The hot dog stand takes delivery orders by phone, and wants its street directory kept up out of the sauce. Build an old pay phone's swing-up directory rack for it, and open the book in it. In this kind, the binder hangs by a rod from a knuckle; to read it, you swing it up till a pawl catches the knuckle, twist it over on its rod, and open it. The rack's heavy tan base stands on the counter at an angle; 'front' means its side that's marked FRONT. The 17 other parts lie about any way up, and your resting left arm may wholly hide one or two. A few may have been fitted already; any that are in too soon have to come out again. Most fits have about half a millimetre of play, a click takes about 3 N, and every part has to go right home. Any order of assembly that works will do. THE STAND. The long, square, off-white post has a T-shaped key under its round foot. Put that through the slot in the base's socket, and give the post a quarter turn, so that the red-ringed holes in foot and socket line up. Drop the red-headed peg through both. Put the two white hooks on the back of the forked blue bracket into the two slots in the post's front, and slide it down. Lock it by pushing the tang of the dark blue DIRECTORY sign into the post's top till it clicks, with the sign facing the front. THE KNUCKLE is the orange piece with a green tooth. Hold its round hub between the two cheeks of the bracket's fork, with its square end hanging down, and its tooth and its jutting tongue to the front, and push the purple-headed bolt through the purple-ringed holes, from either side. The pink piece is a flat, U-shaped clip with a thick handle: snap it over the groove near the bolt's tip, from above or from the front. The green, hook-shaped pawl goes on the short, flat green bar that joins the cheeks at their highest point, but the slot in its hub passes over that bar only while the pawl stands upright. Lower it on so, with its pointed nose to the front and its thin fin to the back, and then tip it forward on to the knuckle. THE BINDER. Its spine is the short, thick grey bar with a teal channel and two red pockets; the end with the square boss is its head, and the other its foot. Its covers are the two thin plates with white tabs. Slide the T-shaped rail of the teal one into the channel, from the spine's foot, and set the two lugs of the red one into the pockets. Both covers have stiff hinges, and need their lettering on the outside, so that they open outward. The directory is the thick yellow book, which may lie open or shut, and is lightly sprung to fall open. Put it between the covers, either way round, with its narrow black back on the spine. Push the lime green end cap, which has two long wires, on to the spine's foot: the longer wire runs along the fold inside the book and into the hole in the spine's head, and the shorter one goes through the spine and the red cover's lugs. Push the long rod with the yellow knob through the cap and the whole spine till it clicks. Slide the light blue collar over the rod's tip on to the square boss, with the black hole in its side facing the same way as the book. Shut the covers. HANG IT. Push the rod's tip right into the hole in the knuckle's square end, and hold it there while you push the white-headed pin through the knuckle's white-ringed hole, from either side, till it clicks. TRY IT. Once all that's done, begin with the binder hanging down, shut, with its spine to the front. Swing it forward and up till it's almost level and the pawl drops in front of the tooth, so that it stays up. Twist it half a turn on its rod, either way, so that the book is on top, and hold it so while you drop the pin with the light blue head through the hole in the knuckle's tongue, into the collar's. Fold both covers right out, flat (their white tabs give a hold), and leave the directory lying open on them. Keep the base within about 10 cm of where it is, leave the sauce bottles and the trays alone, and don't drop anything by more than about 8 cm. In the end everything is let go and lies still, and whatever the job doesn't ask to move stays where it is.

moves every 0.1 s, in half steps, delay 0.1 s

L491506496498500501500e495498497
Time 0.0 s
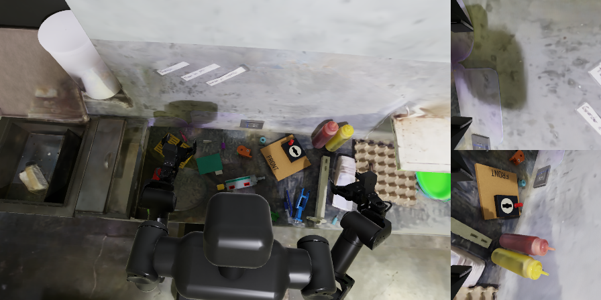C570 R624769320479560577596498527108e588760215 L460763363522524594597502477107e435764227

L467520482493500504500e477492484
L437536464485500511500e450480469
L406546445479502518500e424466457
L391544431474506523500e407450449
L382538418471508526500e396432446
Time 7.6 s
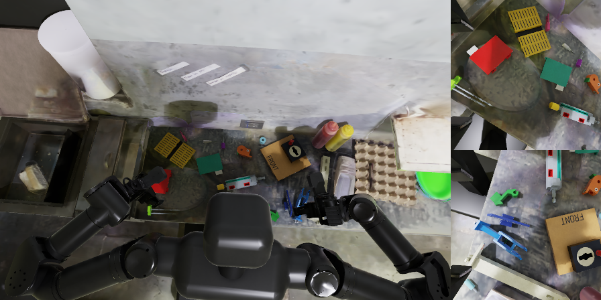C570 R586774287491598518598505520108e636702218 L435770304525594525555507417107e377702228

R509524547510510509500e496524499
R510526554512510509500e494530501
R510526560516508510500e494534501
R509528566518506511500e491536502
R505530571518504511500e492540508
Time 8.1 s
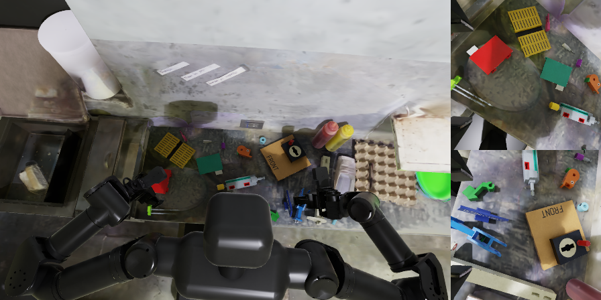C570 R589781301485594530598511515108e635708219 L435770304525594525555507417107e377702228

R501530574520502513500e490542514
R496528577522500511500e488544516
R491528578520496509500e488546524
R481528580520490511500e486548534
R474524584522484510500e486546540
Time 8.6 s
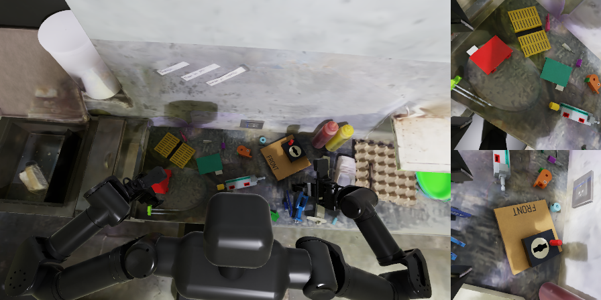C570 R588789320476585546597517519108e632719223 L435770304525594525555507417107e377702228

R464522582521478505500e485544546
R455520578520474503500e483540552
R447516576520470503500e482536557
R440516570519464498500e481532561
R436514563518460494500e482526568
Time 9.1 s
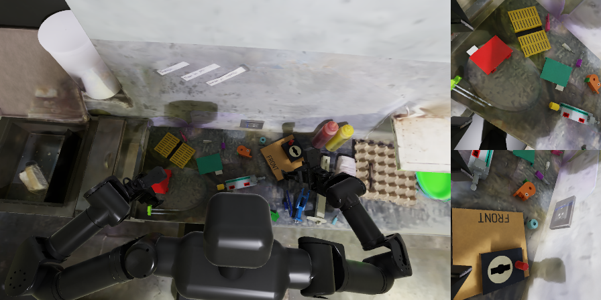C570 R577795339461575553588515544108e628729235 L435770304525594525555507417107e377702228

R433512558517456490500e481518571
R433512548516452485500e480510573
R437512540512448482500e480504575
R445516532510448478500e480498575
R458514529509448471500e480490575
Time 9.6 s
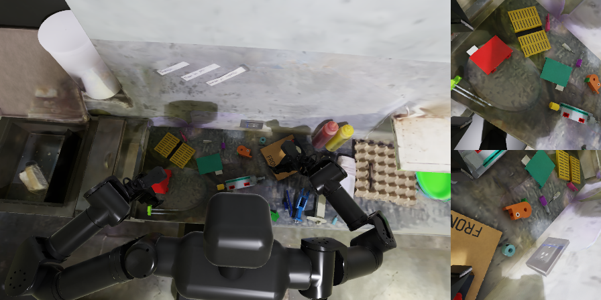C570 R561799350448575542562498579108e623733252 L435770304525594525555507417107e377702228

R472516522506448466500e482482574
R487514521505450464500e483476570
R504512519504452460500e482472566
R520510519502456457500e484468560
R534506523503460455500e484466556
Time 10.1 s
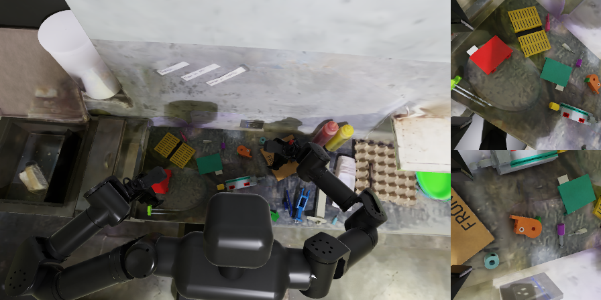C570 R557803354460589523517483597108e619728269 L435770304525594525555507417107e377702228

R546500523501464455500e486464550
R554494523501468455500e487462546
R559488527501474455500e488462540
R560484525500478459500e490466535
R556480524501482463500e491470529
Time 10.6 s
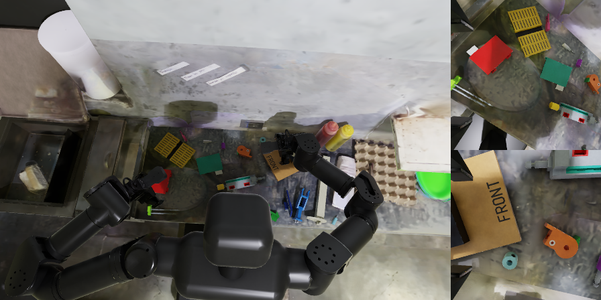C570 R570803358493599515481484597108e616720280 L435770304525594525555507417107e377702228

R555480521500486467500e492472523
R543482519500488475500e494478517
R533484516500492482500e497484512
R520490509500498490500e498490508
R507496504e499494504
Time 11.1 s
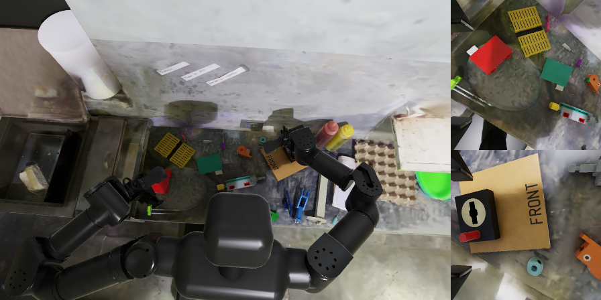C570 R581799362514598515468490594108e614714285 L435770304525594525555507417107e377702228

R503498503
hold
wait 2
R503508505501496488500e487502513
R508520518504486460500e456506537
R505518532506478440500e429508555
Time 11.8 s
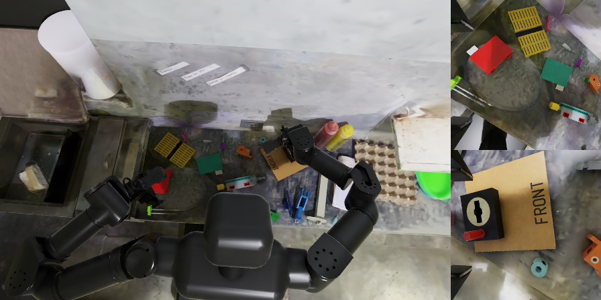C570 R582800364522596516465492593108e612714287 L435770304525594525555507417107e377702228

R496506532508480450500e438504545
R498498518505492479500e471500520
R503498505
R504498501
hold
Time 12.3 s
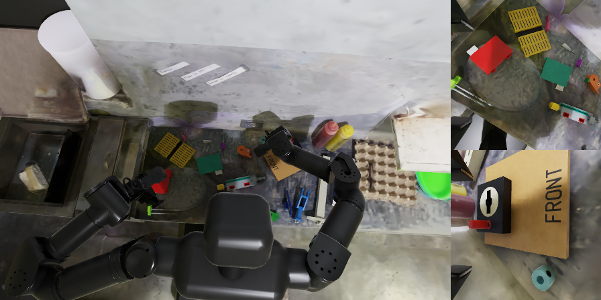C570 R582801369544587523455499589108e603715294 L435770304525594525555507417107e377702228

hold
R509508504500500500460
R516516510500500500460
R519522509500502500460
R513524505500502500460
R509524504498500500470
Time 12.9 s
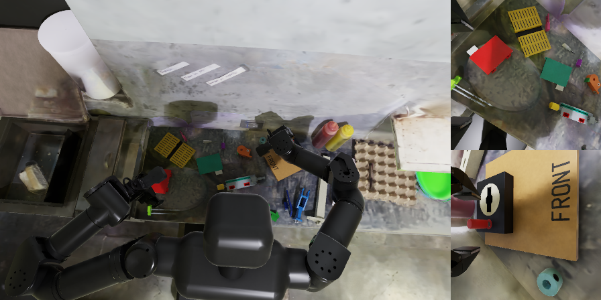C570 R585804371544587523456499590062e602716294 L435770304525594525555507417107e377702228

R504516501498498500482
R506516501500500500494
R507520504
R506518501
R502508500500500502462
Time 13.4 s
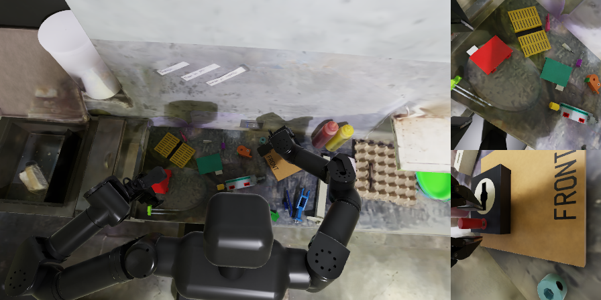C570 R587808372545586523456499590038e600718294 L435770304525594525555507417107e377702228

R500504498500498502462
R500502498500500500475
R500502498500500500486
R500502498500500500486
R500502500498500500486
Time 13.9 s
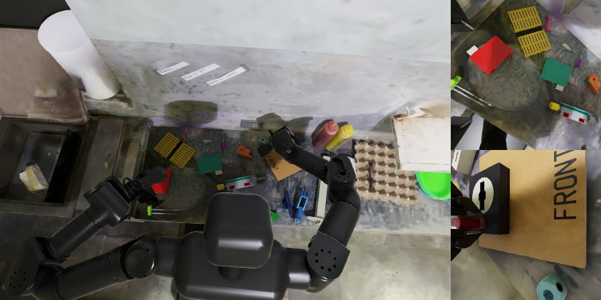C570 R588809372544587523456499590016e600718294 L435770304525594525555507417107e377702228

R500490500
R500480500
R500472500
R500468500
R500478500
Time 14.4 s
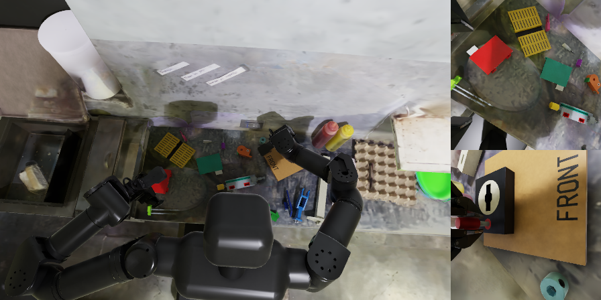C570 R587805372544587522456500590016e602716294 L435770304525594525555507417107e377702228

R500478500
R498472500
R499478504
R499488506
R500496502
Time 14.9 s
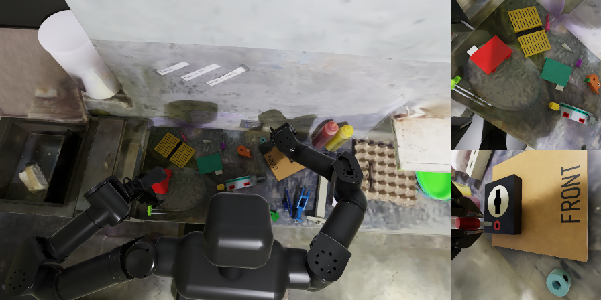C570 R588801371544587522456500590016e604714294 L435770304525594525555507417107e377702228

R500496502
R500496502
R499496504
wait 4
R483500492498500510490e505498497
R445496472489504530490e514494493
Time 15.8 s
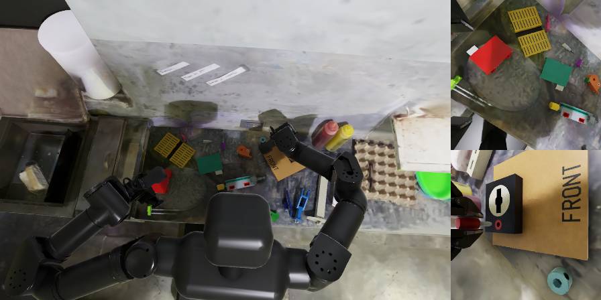C570 R587800371543588522456499590016e604713294 L435770304525594525555507417107e377702228

R413484460483506545490e519490490
R423478471487504538490e516492492
R464486489494500517490e507496496
R492498498
hold
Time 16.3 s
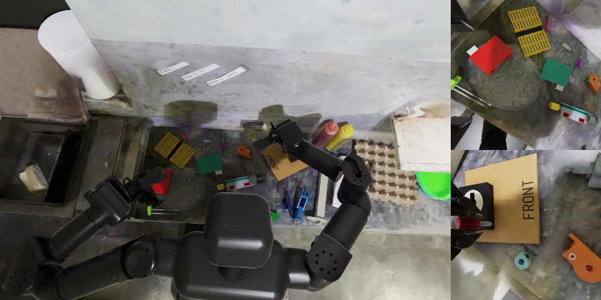C570 R573797365521597512459498591016e607712292 L435770304525594525555507417107e377702228

hold
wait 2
R484512490498502508490e501510494
R441540465491504529490e501530486
R388568436485508554490e502556474
R348574412480514575490e502578457
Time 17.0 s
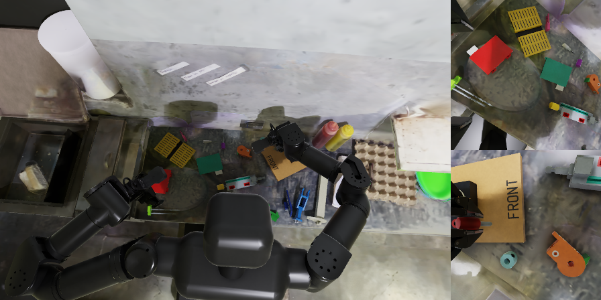C570 R564802361506599508461495592016e607716290 L435770304525594525555507417107e377702228

R331556406477524587490e503590443
R341528418477534589490e502590433
R370502440480542584490e501582426
R412486464483546572490e503568427
R450482484485540554490e503550437
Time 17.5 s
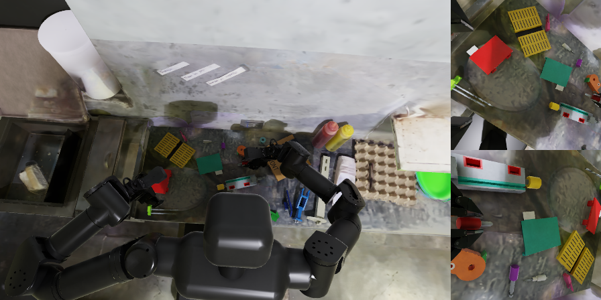C570 R526809344436577502494493600016e607735277 L435770304525594525555507417107e377702228

R479488495490526533490e502530459
R494494499497510514490e500512482
hold
hold
hold
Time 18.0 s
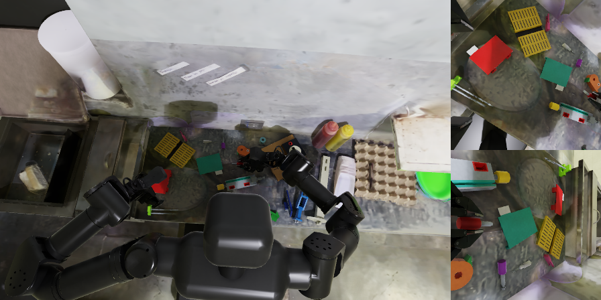C570 R521806343423563509510499599016e607742269 L435770304525594525555507417107e377702228

hold
R500510498
R500518498
R499522498
R498520500
R498516500
R499514498
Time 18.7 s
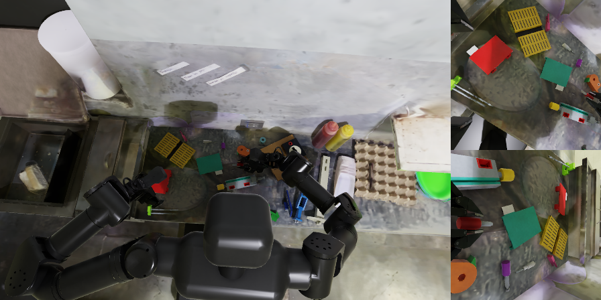C570 R521810343423563509510499599016e606743269 L435770304525594525555507417107e377702228

R499514498
R499514498
R499512498
R499512498
R498510500
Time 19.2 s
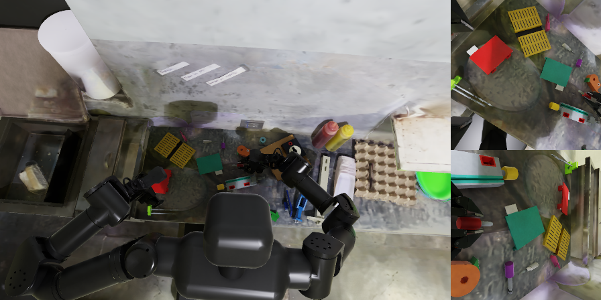C570 R521813343423563509510499599016e605744269 L435770304525594525555507417107e377702228

R497510497
R497510497
R499508498
R498508500
R498510500
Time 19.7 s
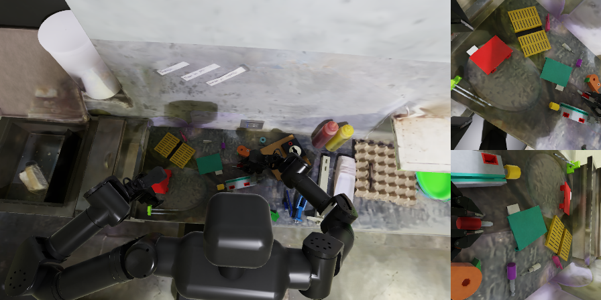C570 R521815343423563509510499599016e604744269 L435770304525594525555507417107e377702228

R499510498
R499510498
R499510498
R497508497
R499506498499500498518
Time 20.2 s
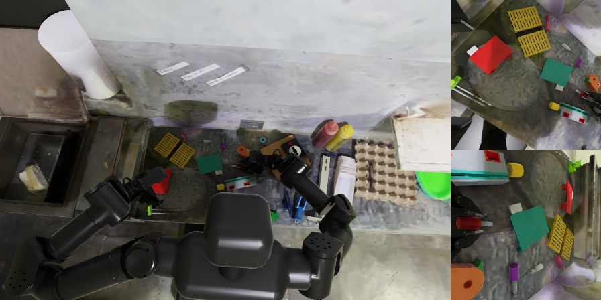C570 R521817343423563509510499599016e603745269 L435770304525594525555507417107e377702228

R499502498499500498518
R496498499500500500515
hold
hold
hold
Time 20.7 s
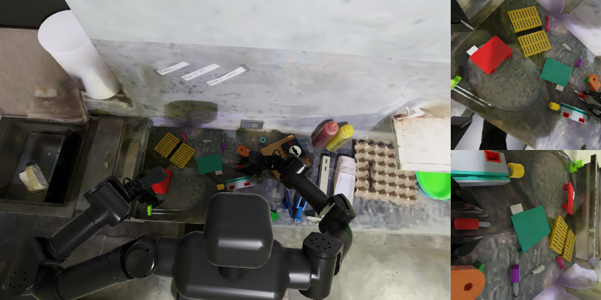C570 R521818342423563509511499599032e603745269 L435770304525594525555507417107e377702228

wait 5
R519486498e515492495
R552460496e545476482
R564452497e552470480
R537472501e529482489
R507492498
hold
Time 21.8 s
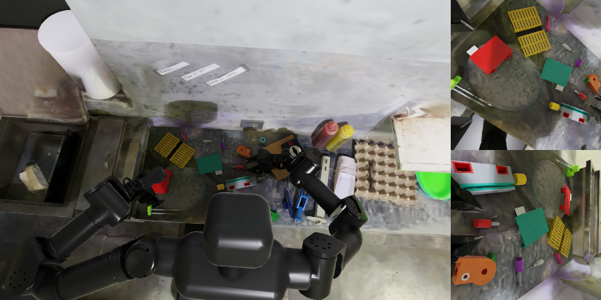C570 R530811342423563509511499599032e610741267 L435770304525594525555507417107e377702228

hold
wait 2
R506500501502498499500e502498500
R519498509512494495500e508492500
R537494517524488487500e516484500
R558490522531484481500e525476498
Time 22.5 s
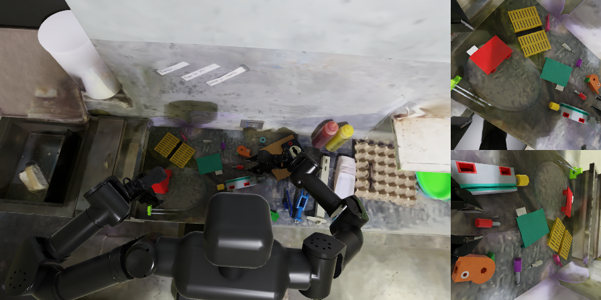C570 R532810342425565510507493600032e611740266 L435770304525594525555507417107e377702228

R571484519539476476500e530470495
R581482513543468473500e534464494
R590482503544462470500e537458492
R601488491541456465500e540454489
R610494477537452459500e540452487
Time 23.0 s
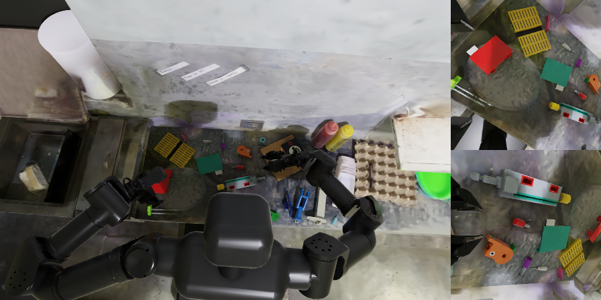C570 R551807344438576516474460588032e619731265 L435770304525594525555507417107e377702228

R620500461531448456500e539450483
R630504447523446456500e538448478
R639506437513448456500e534450477
R648506431505452454500e531452475
R652504425500456457500e527454474
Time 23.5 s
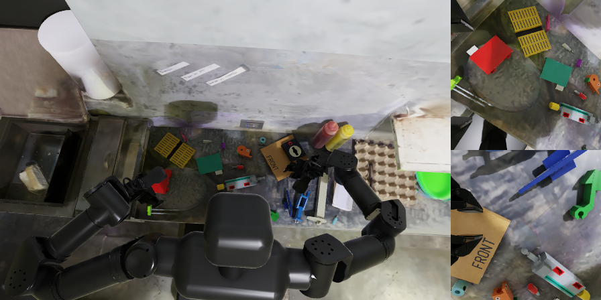C570 R584809331465593510422465552032e628719260 L435770304525594525555507417107e377702228

R646500424495462460500e523458475
R632496429492470465500e518466478
R611492440491476471500e513472480
R583490456491482479500e509480488
R549492475495490488500e506488493
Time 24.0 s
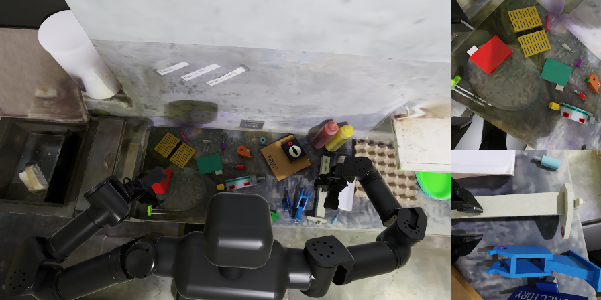C570 R617809312494600497404495527032e634710254 L435770304525594525555507417107e377702228

R520496493499498496500e503494497
R507498498
hold
hold
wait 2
R500512500500500500516
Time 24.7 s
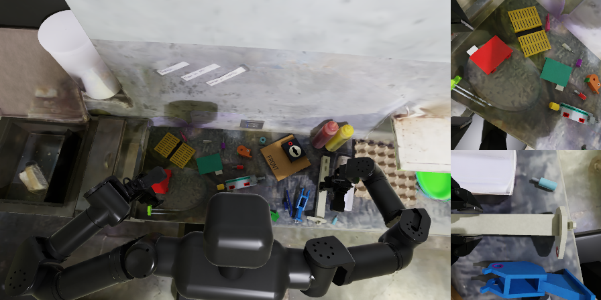C570 R622808310498600496403499525032e634709253 L435770304525594525555507417107e377702228

R500524500500500500516
R500532498498500500511
R501532496
R499530496
R499528496
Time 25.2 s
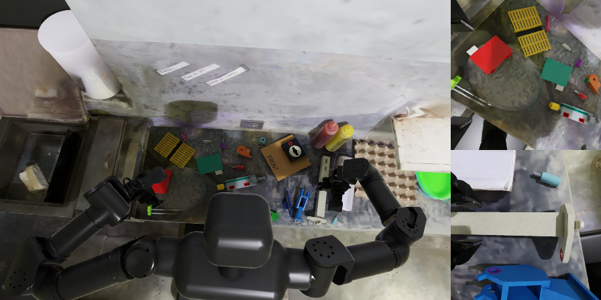C570 R621813310498600496403499524048e633711255 L435770304525594525555507417107e377702228

R501530496
R500518498498500500460
R501508496498500500460
R500502498500500500464
R500502498500500500467
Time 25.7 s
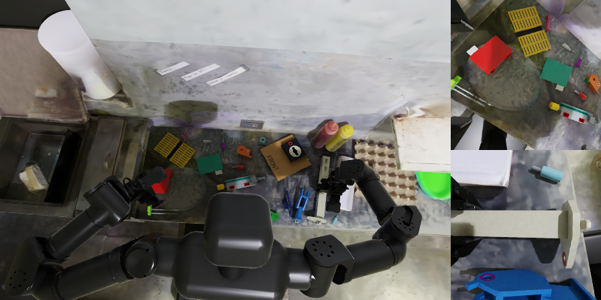C570 R621818310498600495403499524034e632713256 L435770304525594525555507417107e377702228

R500502498500500500467
R500502498500500500467
R500490498
R500478500
R500468502
R501464506
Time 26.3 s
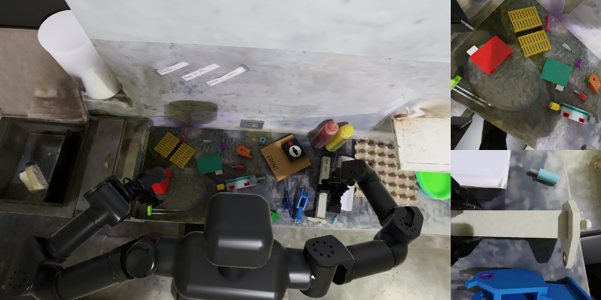C570 R621815309498600495403499524034e633712255 L435770304525594525555507417107e377702228

R501466504
R501468504
R499468506
R501466506
R501466504
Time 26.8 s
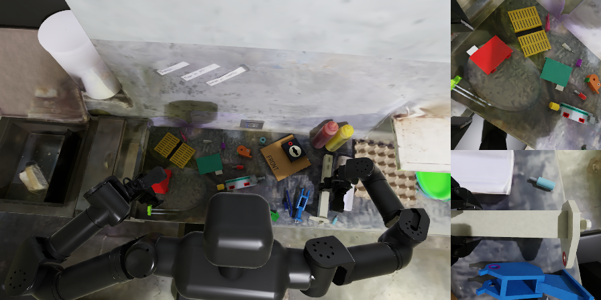C570 R621808309498600495403499524034e634709253 L435770304525594525555507417107e377702228

R501466504
R499466504
R499468506
R501480506
R501490504
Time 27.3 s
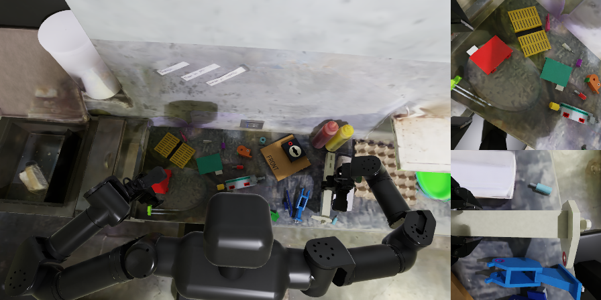C570 R621801309498600495403499524034e635706252 L435770304525594525555507417107e377702228

R501494502
R500496502
R499496504
R499496504
R501496504
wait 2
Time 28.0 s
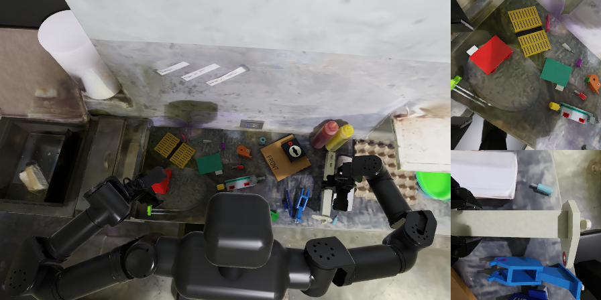C570 R621800310498600495403499524034e635705251 L435770304525594525555507417107e377702228

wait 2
R500496500502502500490e502496492
R500480502510504500490e508482473
R501458504520508503490e517464448
R499438504526510504490e519446430
R495420503530508503490e515430421
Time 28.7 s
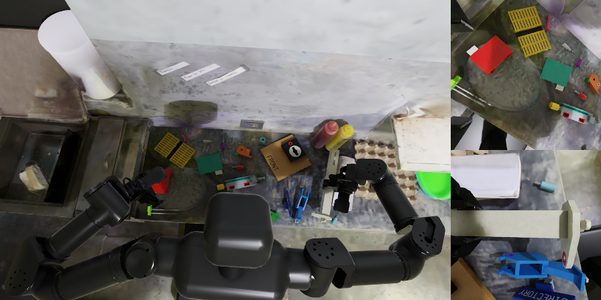C570 R621794311496600506404495528034e637700245 L435770304525594525555507417107e377702228

R485408503531504501490e507420421
R477406503531502499490e498416430
R470416497525498498490e493414443
R470440489515494497490e489430460
R477464492509496498490e491458477
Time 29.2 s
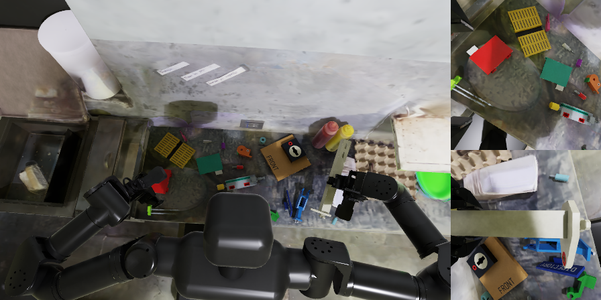C570 R617772313496595531405487529034e638682228 L435770304525594525555507417107e377702228

R491488496e496482491
R497500497
hold
hold
hold
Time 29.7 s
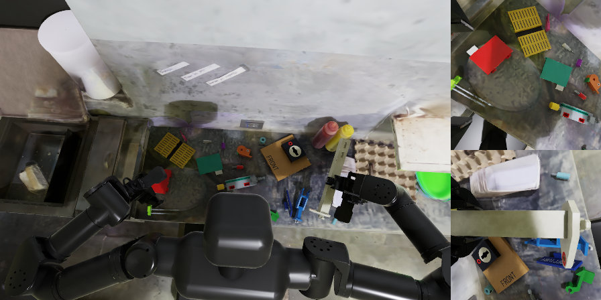C570 R615769312496594533405487527034e637678226 L435770304525594525555507417107e377702228

R498504510504498501490e501502502
R491512539514494501490e503514513
R479522571524488502490e506530526
R463526594534482504490e508544535
R449522603539478507490e508554537
R436516596541476510490e504558534
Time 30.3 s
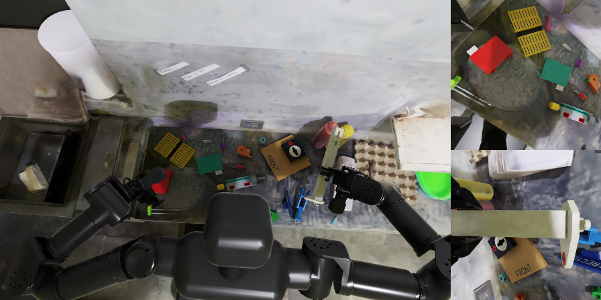C570 R609773329490585552403480513034e638684231 L435770304525594525555507417107e377702228

R433508583537476509490e501556529
R440504560529480507490e499546522
R461498536519488507490e499528514
R484500515507494504490e499510504
R499500504
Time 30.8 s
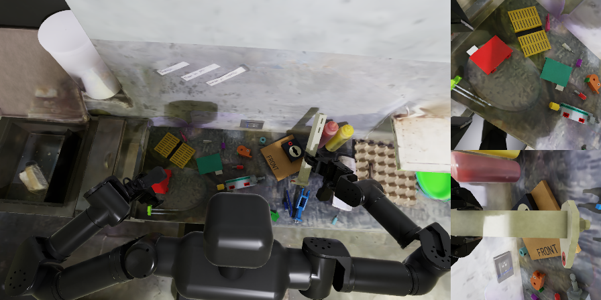C570 R596774344475568569404473491034e639694237 L435770304525594525555507417107e377702228

hold
hold
hold
R491498512506498501490e499508504
R464494537519488505490e497532514
R433488558533478510490e492560523
